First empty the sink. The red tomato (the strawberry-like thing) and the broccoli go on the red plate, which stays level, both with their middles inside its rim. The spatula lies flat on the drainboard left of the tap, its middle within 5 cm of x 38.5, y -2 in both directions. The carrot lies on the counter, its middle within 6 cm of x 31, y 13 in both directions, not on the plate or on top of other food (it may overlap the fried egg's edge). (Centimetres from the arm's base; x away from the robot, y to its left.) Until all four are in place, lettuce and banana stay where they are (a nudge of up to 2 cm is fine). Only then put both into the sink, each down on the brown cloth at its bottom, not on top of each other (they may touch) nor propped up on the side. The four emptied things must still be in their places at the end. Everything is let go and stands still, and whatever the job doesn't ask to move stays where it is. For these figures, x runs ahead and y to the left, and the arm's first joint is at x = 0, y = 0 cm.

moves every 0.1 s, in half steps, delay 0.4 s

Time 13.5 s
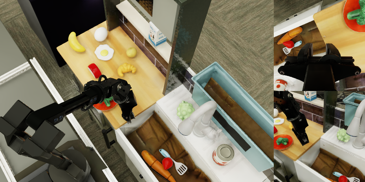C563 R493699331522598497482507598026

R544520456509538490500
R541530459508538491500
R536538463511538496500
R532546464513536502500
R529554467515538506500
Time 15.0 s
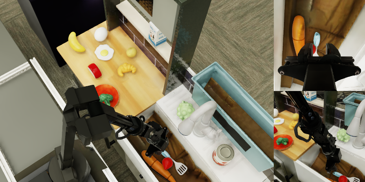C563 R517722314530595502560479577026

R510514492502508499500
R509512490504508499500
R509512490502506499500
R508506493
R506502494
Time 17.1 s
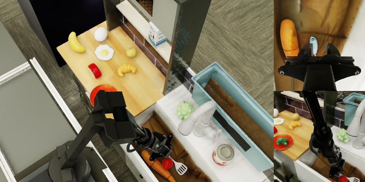C563 R521732314531594517566466567026

R500510500
R500506500499500503494
R498506501499500503494
R498506501498500501488
R498506501499500503488
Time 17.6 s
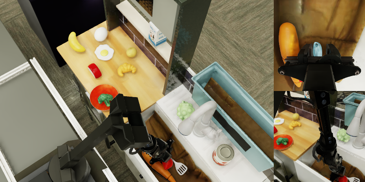C563 R522738314531593521567463565026

R498506501501500502491
R498504501500500500494
R496504501499500503494
R491488499499500503504
R489472498
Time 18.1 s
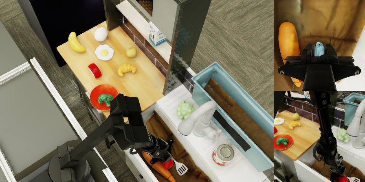C563 R522738314531593521567463564017

R490460495492500501500
R497448497484502497500
R499446498478502497500
R496450506474500498500
R500500500500500500500
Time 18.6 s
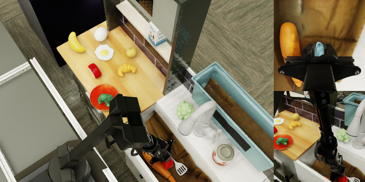C563 R522737313529594519568465564017

R500500500500500500500
R493492492491504503500
R498488501
R501490504
R499492503
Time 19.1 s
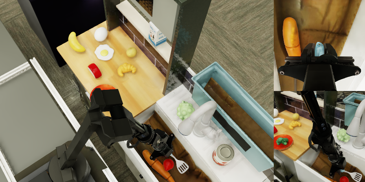C563 R521731312529595507570474567017

R499468504494486494500
R498444507487474492500
R499432511486470490500
R496430512486468490500
R494432515484468491500
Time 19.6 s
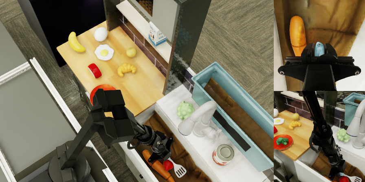C563 R520731310527596502570479568017

R494436519484468491500
R491442524483468493500
R489446525483470493500
R491452530489468498500
R490456533495466504500
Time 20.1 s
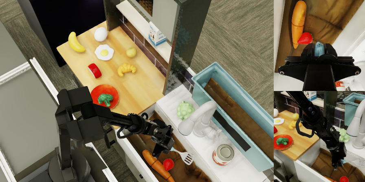C563 R521715312534594496548486587017

R492462532501468508500
R492464532503468509500
R490470533506468511500
R489472537508466512500
R490476539508468510500
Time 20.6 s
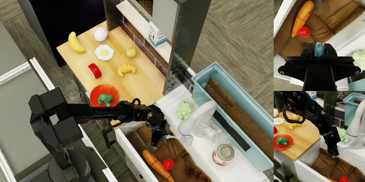C563 R517706317533594494521499598017

R489478542508468510500
R489482542508466510500
R491484541510466509500
R495490540510466509500
R498498537510466509500
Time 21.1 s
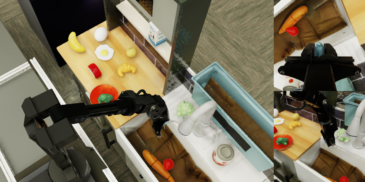C563 R514700325521598505491496600017

R503512541499468509500
R509520545488472508500
R517532543484474510500
R520538533484478508500
R519534525485482505500
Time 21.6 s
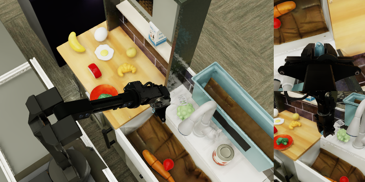C563 R514697334510598517462488592017

R510522518491486503500
R504520511497492503500
R500522506497496503500
R499520504
R501516504
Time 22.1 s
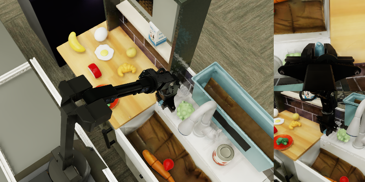C563 R519704342502600506447496585017

R502512506499496498500
R500514506
R500514506
R500512506
R499506504500496500519
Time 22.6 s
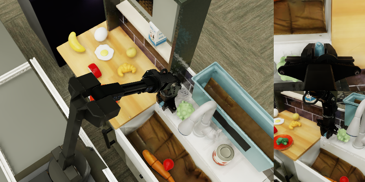C563 R519709343499600504446497584017

R499502504500496500519
R499500504501498497511
R499498504
R499500503
R497500503
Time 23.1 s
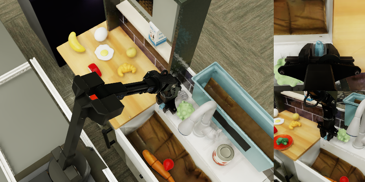C563 R519712343499600503445497583028

R497500503
hold
hold
hold
R498480494499500503500
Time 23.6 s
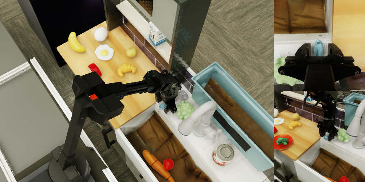C563 R520712344500600504444497583034

R496462487
R487462462499508498500
R483466443502516493500
R480474441500518494500
R486486435504510492514
R491492429511500488514
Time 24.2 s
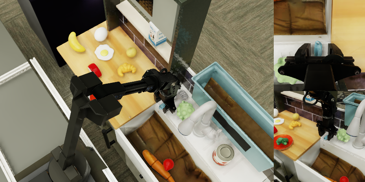C563 R518709343499600503443497582034

R490496421511498488507
R495500422511500490500
R495506423511500490500
R496510421511500490500
R498504450508504493500
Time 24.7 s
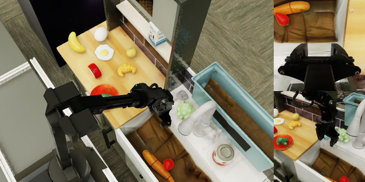C563 R515705328508600506445499583046

R508518455505506496500
R517532450504496494500
R515538444505500496500
R516550459496504512500
R518550473487504519500
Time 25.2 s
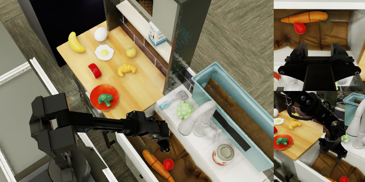C563 R514707313516598515439498580046

R520546483487500519500
R517532488492502513500
R513526496495502510500
R510524499497502510500
R512520498496502508500
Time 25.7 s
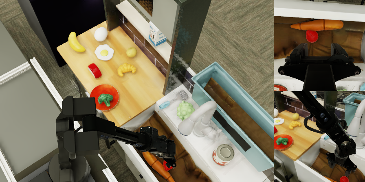C563 R518717304511599511436498577046

R508516497496502508500
R508514497497502505500
R508514499497502505500
R506514500496502508500
R504514501496500508500
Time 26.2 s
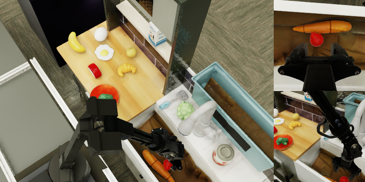C563 R522723303504600507436498577046

R503510501
R499504503
hold
hold
R502520499499504498500
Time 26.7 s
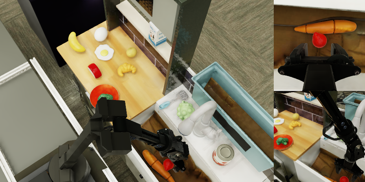C563 R524726302501600504436497577046

R503536501496504495500
R500546500
R498548501
R498540501
R501530502
R501516502
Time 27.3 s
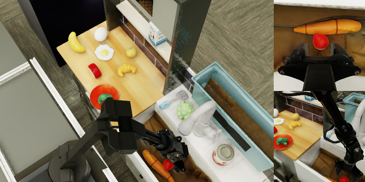C563 R524730302503600502437500578046

R500506500
R503502501501500497491
R503502501501500497491
R500500500500502500482
R500502500500502500482
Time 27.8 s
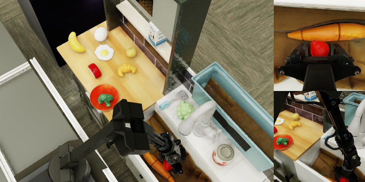C563 R524737302501600502437499578046

R500502500500500500482
R499500498500500500482
R500500500500502500491
R500500500500502500491
R496478495500500500491
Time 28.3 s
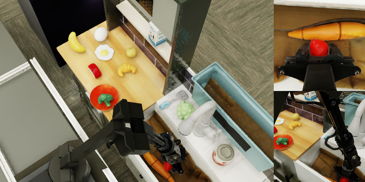C563 R524738302503600502437500578032

R491456492
R493438492503500497490
R499426496506502494490
R499454496
R502482493
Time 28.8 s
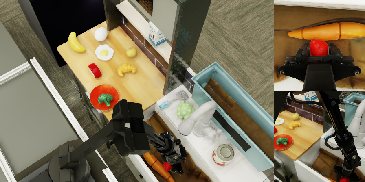C563 R524736303503600502437500578031

R496496495
R496496495
R496496495
R498496494
R499496496
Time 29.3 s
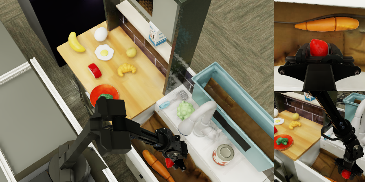C563 R525726303506600504436501577031

hold
hold
hold
hold
R496472493501508496490
R490446484504516492490
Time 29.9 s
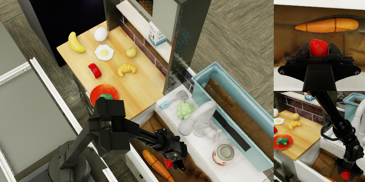C563 R524725302506600504437500578031

R485422486509526489490
R477412489510534486490
R464420506507536489490
R457432523506538492490
R454454539503528495490
R452472550499520498490
R453480550498516501490
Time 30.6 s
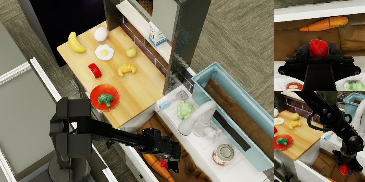C563 R519710300513599508454499589031

R455486553500514500490
R454490558499516498490
R450494559498514501490
R448494560500512500490
R448494558500514500490
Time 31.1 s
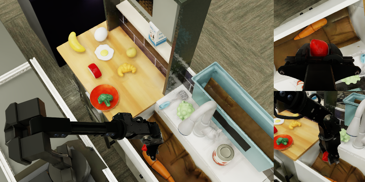C563 R507700309516598507484496599031

R448494558500512500490
R448492560499512498490
R448494560497512499490
R448492560500512500490
R448494560500512500490
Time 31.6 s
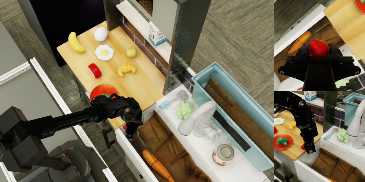C563 R495698323516599505506494600031

R449492562499514498490
R448496560497514499490
R449498562499512498490
R449498562499514498490
R447500560497514499490
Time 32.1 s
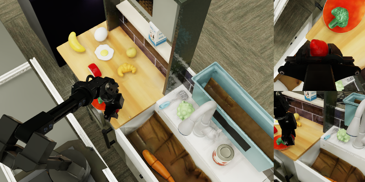C563 R481697336515599502526495596031

R456510557498520501490
R465522554500528500490
R482526536503530508490
R496526518505528515490
R511528509508532516490
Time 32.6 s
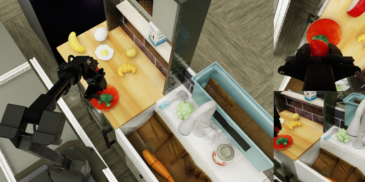C563 R469696350514599499544494590031

R524530502505532515490
R518524498503522509490
R510522499501510502490
R504526499
R504528499499502503490
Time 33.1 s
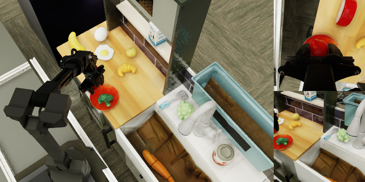C563 R467701356504600501566497575031

R504524499
R504522499
R502520499498504501490
R502522499
R502518499
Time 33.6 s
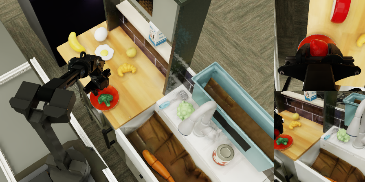C563 R469705357501600503572497569031

R501512497498502501518
R500508500498502501518
R501506502500502500512
R501506502
R500506500
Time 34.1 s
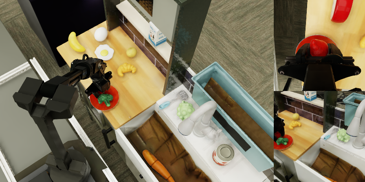C563 R470708356501600503573498569034

R500506500
hold
hold
hold
hold
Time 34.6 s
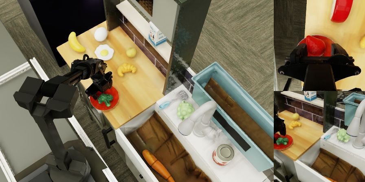C563 R470709357501600503573498569047

R501476502
R501452502
R516436478503502503500
R531424456510504503500
R546442449510504492491
R549470445508504485491
R551482445504502482494
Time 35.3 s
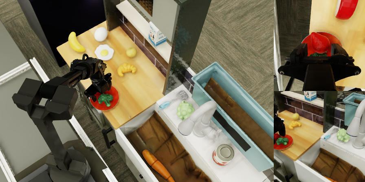C563 R469706354499600498573502568047

R533486466504502488500
R535492465504502488500
R546496455504500486500
R553496446503504484500
R537494466502504489500
